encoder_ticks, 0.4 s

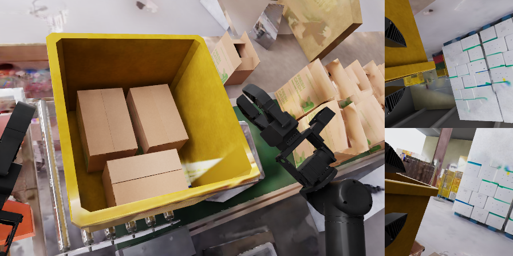R joints 21 -1 -33 -124 -89 48 1, 432 -283 447, 94 32 -6, 5 -32 -94, 57. L joints 13 5 17 -117 88 44 2, 478 177 441, 88 -48 -2, -11 -24 96, 57. Camera 199 170 935, 30 -48 -82, -39 -85 35
2284,2040,1677,642,1035,2600,2058,57,2199,2101,2243,713,3046,2548,2068,57

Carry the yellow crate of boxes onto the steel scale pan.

2317,2031,1708,694,823,2569,2004,56,2208,2181,2227,769,3304,2570,2143,56
